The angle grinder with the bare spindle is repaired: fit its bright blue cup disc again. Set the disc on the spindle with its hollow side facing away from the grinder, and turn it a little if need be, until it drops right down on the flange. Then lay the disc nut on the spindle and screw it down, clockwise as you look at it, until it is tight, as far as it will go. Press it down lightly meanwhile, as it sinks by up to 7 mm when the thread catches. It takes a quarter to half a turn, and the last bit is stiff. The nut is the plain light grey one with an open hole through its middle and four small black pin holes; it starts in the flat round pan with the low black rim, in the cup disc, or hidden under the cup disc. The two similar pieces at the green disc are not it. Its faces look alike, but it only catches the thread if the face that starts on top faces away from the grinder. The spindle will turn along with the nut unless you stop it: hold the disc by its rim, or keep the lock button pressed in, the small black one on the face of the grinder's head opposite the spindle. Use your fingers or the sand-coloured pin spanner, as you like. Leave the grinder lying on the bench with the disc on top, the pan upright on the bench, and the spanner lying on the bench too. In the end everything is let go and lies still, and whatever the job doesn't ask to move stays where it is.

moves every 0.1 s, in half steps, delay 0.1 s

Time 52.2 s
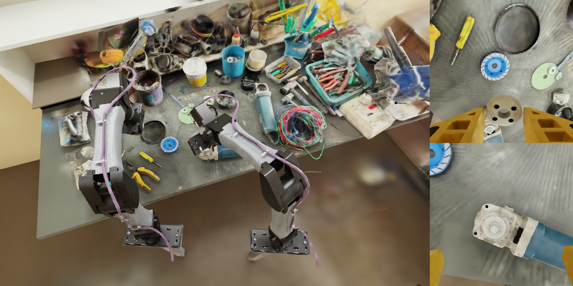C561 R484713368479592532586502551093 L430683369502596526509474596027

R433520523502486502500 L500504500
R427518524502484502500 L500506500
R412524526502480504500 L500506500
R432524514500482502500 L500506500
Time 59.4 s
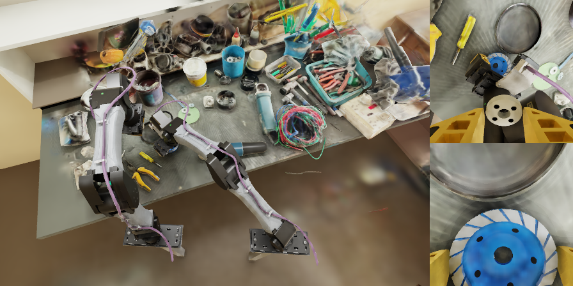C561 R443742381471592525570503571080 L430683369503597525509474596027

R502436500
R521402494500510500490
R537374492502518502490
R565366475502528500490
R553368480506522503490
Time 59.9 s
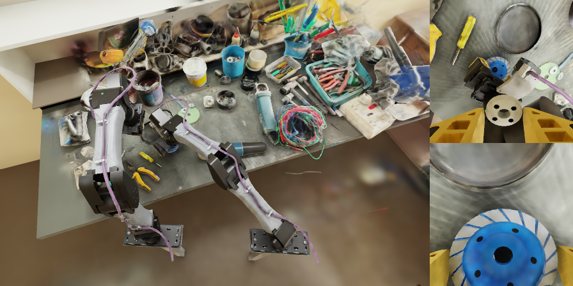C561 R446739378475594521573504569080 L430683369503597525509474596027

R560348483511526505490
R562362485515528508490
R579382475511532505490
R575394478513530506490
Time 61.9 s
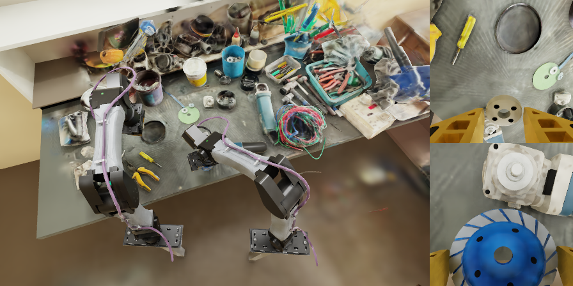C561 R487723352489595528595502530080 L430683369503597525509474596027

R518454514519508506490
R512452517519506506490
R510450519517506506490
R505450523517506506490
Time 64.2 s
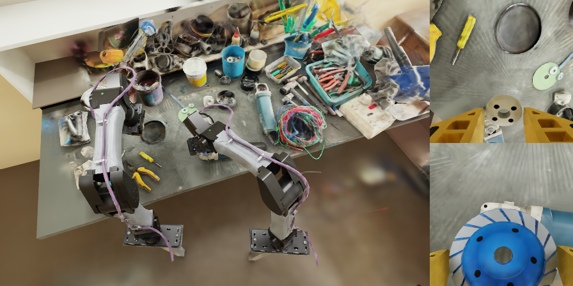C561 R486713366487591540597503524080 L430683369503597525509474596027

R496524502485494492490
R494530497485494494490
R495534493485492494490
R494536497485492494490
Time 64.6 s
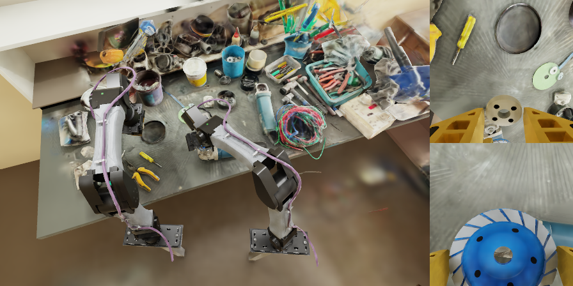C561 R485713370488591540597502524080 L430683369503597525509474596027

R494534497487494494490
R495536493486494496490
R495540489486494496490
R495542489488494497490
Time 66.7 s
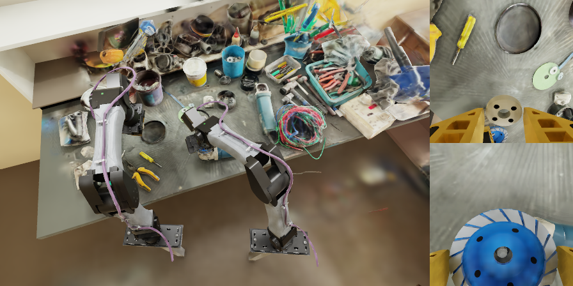C561 R484721370489594533596502527080 L430683369503597525509474596027

R496516496
R504526486496508498490
R510534479491516493490
R512532479491516493490
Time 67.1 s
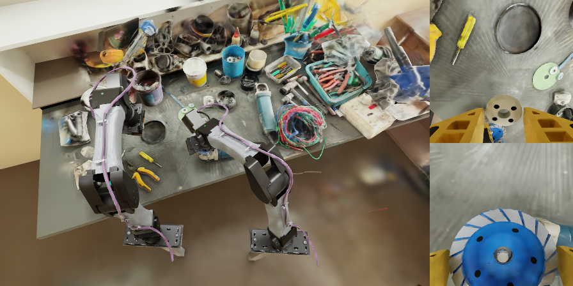C561 R484723370489594533597503526080 L430683369503597525509474596027

R516536480489528491490
R517540478487540486490
R519542474486552484490
R522544470486558484490
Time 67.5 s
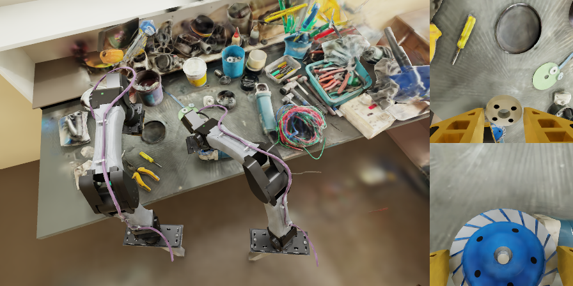C561 R484723370492594534599503514080 L430683369503597525509474596027

R519544472487560486490
R517542474487560486490
R512526485493546491490
R507512493499530494490
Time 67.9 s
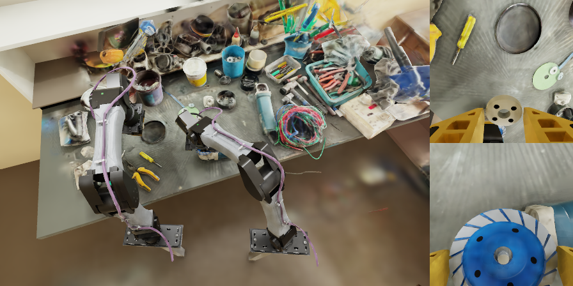C561 R485724370501594534599503488080 L430683369503597525509474596027

R507512493501518494490
R505510493501510494490
R505510493499508492490
R505510493499506492490
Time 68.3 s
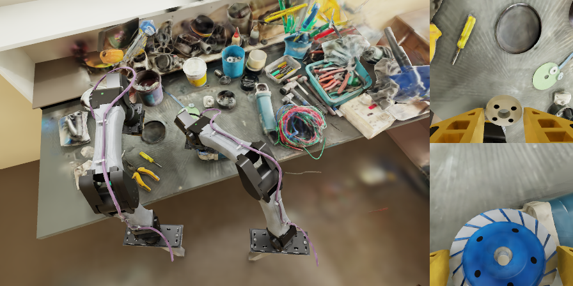C561 R486724370503594534598503481080 L430683369503597525509474596027

R505510493499506492490
R505510493499504492490
R505510494499504494490
R505510494
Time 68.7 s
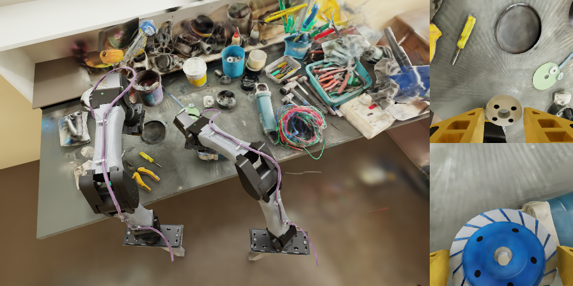C561 R486724370505594535598502479080 L430683369503597525509474596027

R502508496
R502508496
R502508496
R502508496
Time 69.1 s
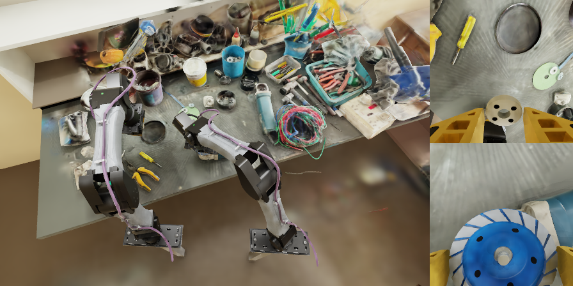C561 R486724370506593535598502478080 L430683369503597525509474596027

R502508496
R502508496496498498514
R502508496496498498513
R502508496496498498511
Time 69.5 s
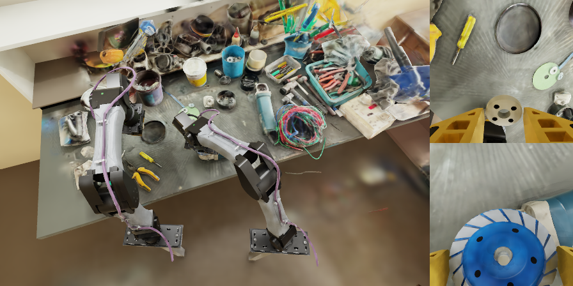C561 R486726370508594534598500478091 L430683369503597525509474596027

R502494496
R500482498
R500482498
R500482496516500500500
R498482496530498497500
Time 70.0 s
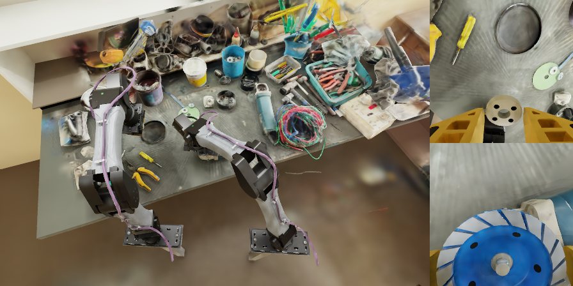C561 R486728369509594533598499478092 L430683369503597525509474596027

R498480496545498495500
R493472509557500496500
R491466523565504497500
R490462531568506500500
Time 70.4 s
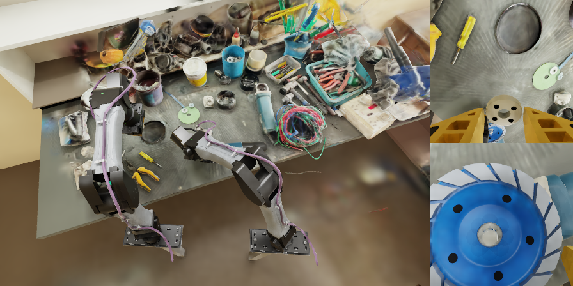C561 R487730364513589544598494482092 L430683369503597525509474596027

R490458531570506500500
R493456529570506502500
R493452529570506502500
R491450529572506504500
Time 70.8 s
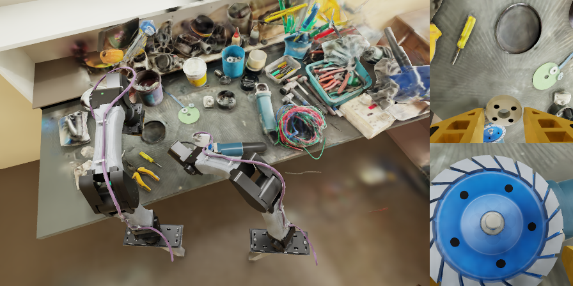C561 R487730364516573567598494483092 L430683369503597525509474596027

R491448527568506504500 L528510501496504502490
R491448523562504503500 L556522502492506501490
R491446523558506505500 L576530503488508503490
R494448519556506504500 L584538502485508504490
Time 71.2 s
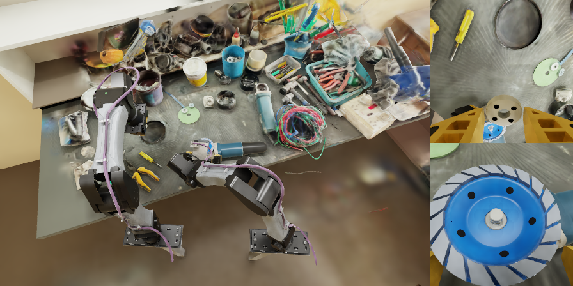C561 R486729365516557581598495483092 L435684369504597525512475596027

R496454516554506502500 L577544499483504506490
R499460512550504500500 L564542499485502508490
R499466510548506500500 L564542499485502510490
R499472508549506498500 L566540500485502510490
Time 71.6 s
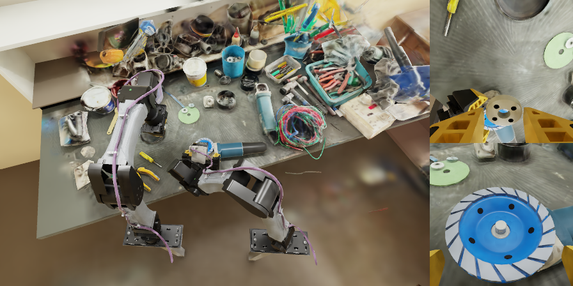C561 R485724366516539591599498484092 L449689370506598518518482597027

R500480504547506497500 L564536499487502511490
R502480500547506497500 L566532500489502511490
R502474500546506499500 L566532500487502511490
R502468500546508501500 L564532499487504511490
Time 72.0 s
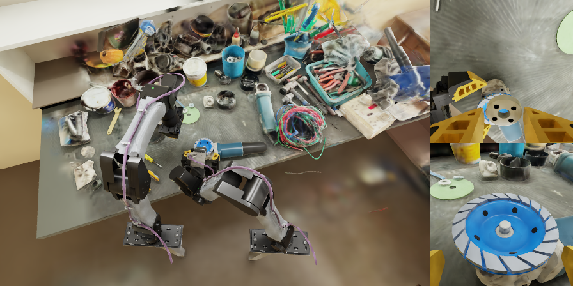C561 R484724366515522596599496485092 L462694371505599511523488597027

R504466500536508506500 L565536495487504511490
R508464499525508509500 L565538491484504512490
R510464497517508512500 L563534491484504512490
R511476495511506509500 L559538491484504512490
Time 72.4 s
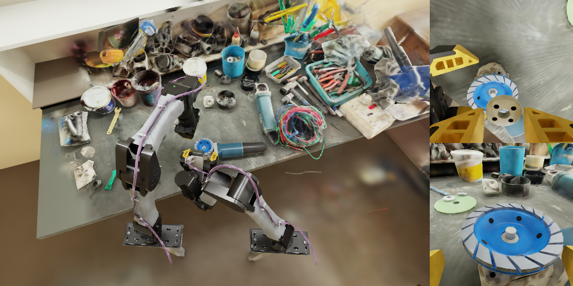C561 R483722367516508598599497485092 L476699372505600505527494596027

R511486495507506507500 L548542483486502513490
R511492495506504505500 L539540480486502513490
R509494495506504505500 L528534481489502511490
R506496497 L512532481491500509490
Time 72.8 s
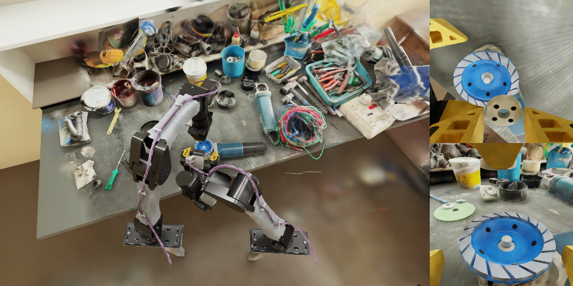C561 R484720366517506598598499483092 L485704372503600500531499595027

L501532478493500509490
R500504498 L495532477495500509490
R500508500 L495536477495500507490
R500508500 L496530479499500506490
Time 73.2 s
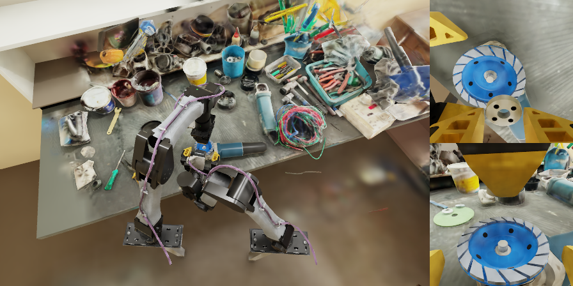C561 R485719366518504598598502482092 L487708370501600497530503595027

R500504500 L496526483
L498520484
L498512486
L499502490
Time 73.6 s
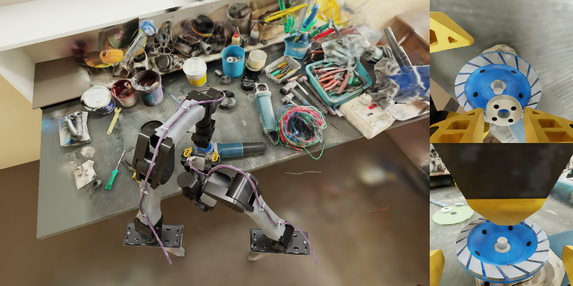C561 R485719366518504598598501482092 L486713368500600494530506595027

L497494492506502503490
L497488492506502503490
L497488490
L497488490
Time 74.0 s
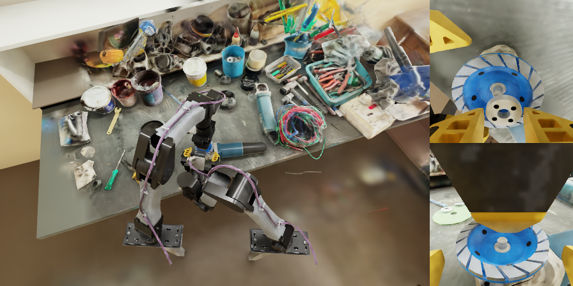C561 R485719366518504598598501482092 L487715368500600494530505595027

L497488490
L495490491
L494494495
L494500499
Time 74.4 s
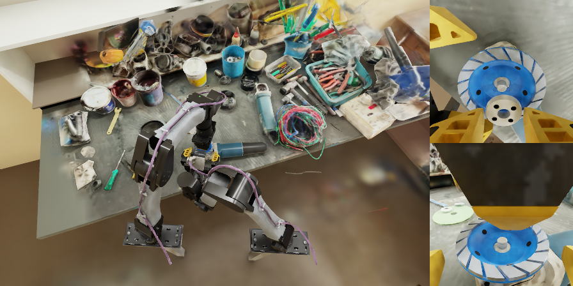C561 R485719366518504598598501482092 L487713367500600496531504595027

L496504500
L498504500
hold
hold
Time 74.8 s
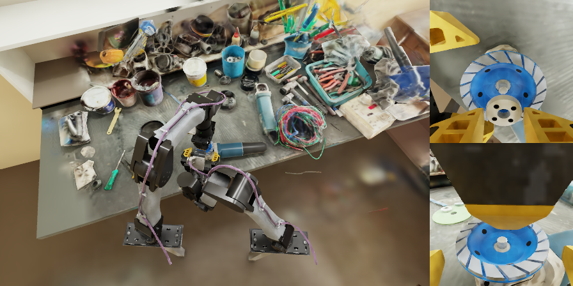C561 R485720366518504598598501482092 L486713367498600497531504595027

hold
R498500500 L496512502
R498500498 L492520503
R498500498500500500460 L494528503
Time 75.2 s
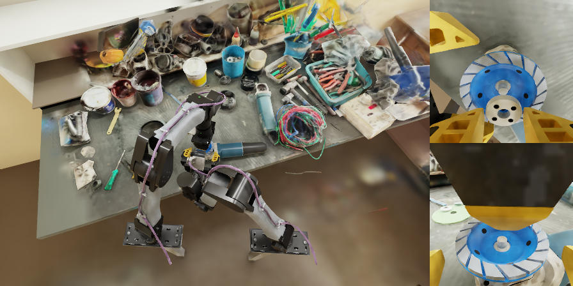C561 R485720366518505598598500482092 L486714366498600496531504595027

R498500498500500500460 L495526506
R500498498500500500477 L499524506500500500490
R500498498500500500476 L498524504
R500508496498498498476 L494530497494488501490
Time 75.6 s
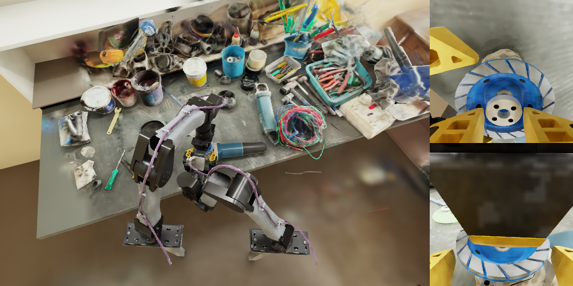C561 R485720366518505598598500482074 L486717366498600497531503595027

R501514494495498493490 L491536493492480503490
R501520492495498491490 L491536491489476505490
R501522492493498489490 L491534489489480505490
R501520492495498491490 L489536487487480507490
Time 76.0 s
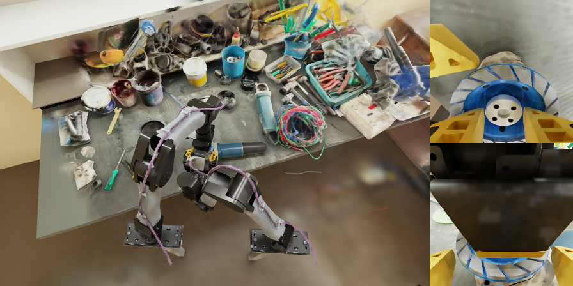C561 R485720366518505598598500482074 L486719366499600498524503597027

R501520492495498491490 L488540484485478506490
R501520492495498491490 L486542482483478508490
R501520492495498491490 L486546480483476510490
R501520492495498491490 L486550478481478510490
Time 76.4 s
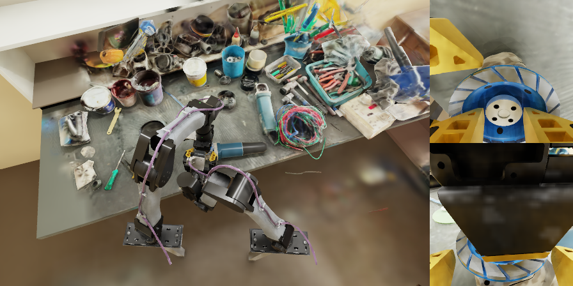C561 R485720366518505598598500482074 L486720366499600498516502599027

R501518492495498491490 L484550478481504508490
R503518492495498491490 L484550480479532508490
R501518492495498491490 L484550478479554508490
R503518492495498491490 L486550478479570508490
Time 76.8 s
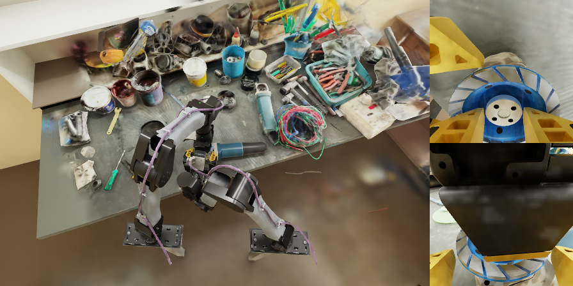C561 R485720366518505598598500482074 L486720366499600498518502598027

R503518492495498491490 L484548478479578506490
R501520492495498491490 L484546480479582506490
R501518492495498491490 L484544480479582506490
R501518492495498491490 L486544478479584506490
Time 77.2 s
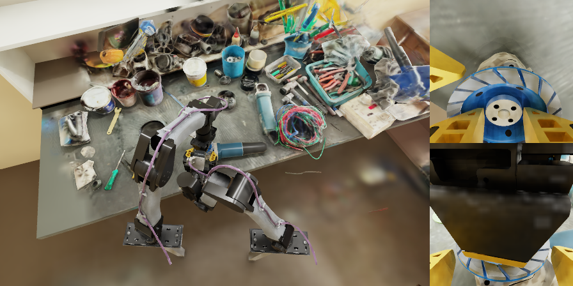C561 R485720366518505598598500482074 L486720366498600498554503584027

R503518492495498491490 L486544478479586506490
R501518492495498491490 L486544480479586506490
R503518492495498491490 L484544480479586506490
R503518492495498491490 L486544480479586506490
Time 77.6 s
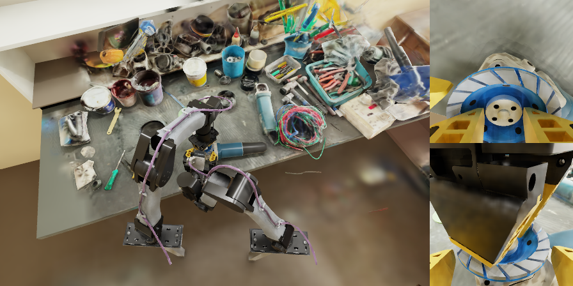C561 R485720366518505598598500482074 L486720366497600498579503562027

R501518492495498491490 L486544480479586506490
R501518492495498491490 L486544480479586506490
R503518492495498491490 L486544482481588504490
R503518494495498491490 L486544482481590504490
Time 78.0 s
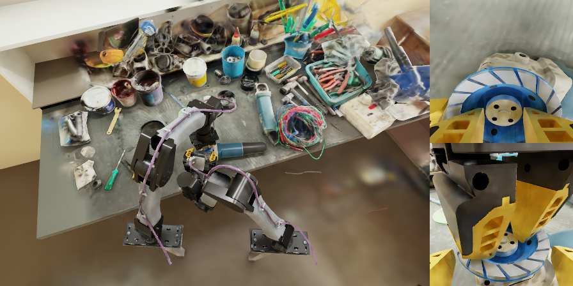C561 R485720366518505598598501482074 L486720366496600499597504525027

R501518492495498491490 L486544482481592504490
R501518492495498491490 L488544481481594504490
R501518492495498489490 L488544483479598504490
R500500500500500500490 L500500500500500500490
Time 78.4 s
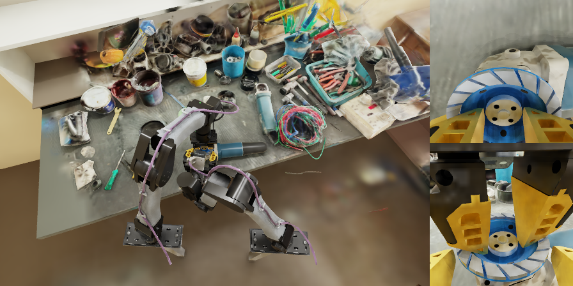C561 R485720366518505598598501482074 L485720366497600500600503493027

L500500500500500500490
hold
hold
hold
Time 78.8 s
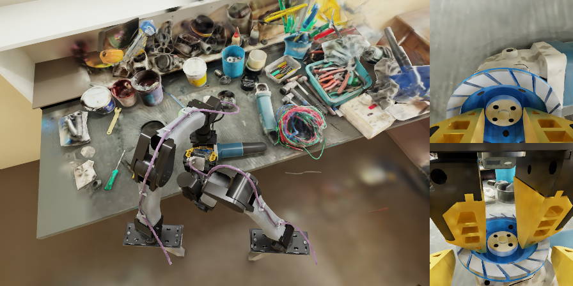C561 R485720366518505598598501482074 L485720366497600500600503492027

L496508498496506502490
L494512497494514501490
L492514497494518501490
L492514497494530501490
L494514495494544501490
L494514495494556501490
L500500500500500500490
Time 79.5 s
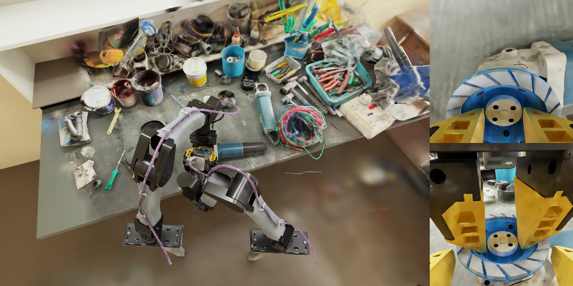C561 R485720366518505598598501482074 L485720366497600500599503489027

L500500500500500500490
hold
hold
L500498500
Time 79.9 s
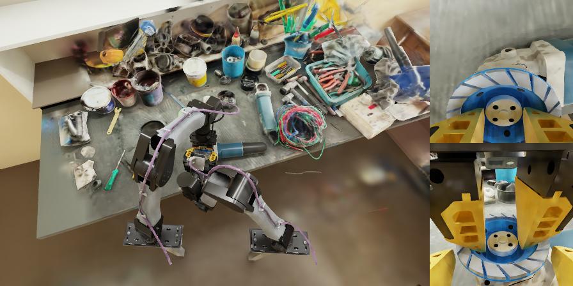C561 R485720366518505598598501482074 L485720366497600500599503488027

L500496500
R500502500500500500519 L500496500498500500514
R500502500500500500519 L500496500498500500506
R500500500500500500516
R500494504
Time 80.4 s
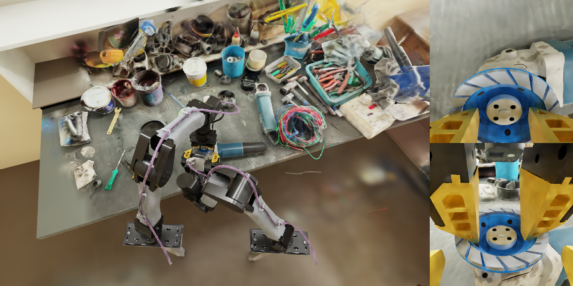C561 R485721365518506598598497482091 L485720367497600501599503488034

R499492506
R499492506
R499492506
R495490491504498504500 L500474500
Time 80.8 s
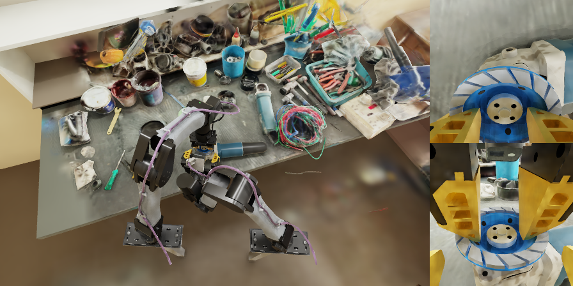C561 R485721365518506598598497482092 L485720366496600500599504488033

R491488475504494504500 L502448500
R492488469502492504500 L497436492500502498506
R494488467502492502500 L491444477498502500506
R495482475502494504500 L484452466
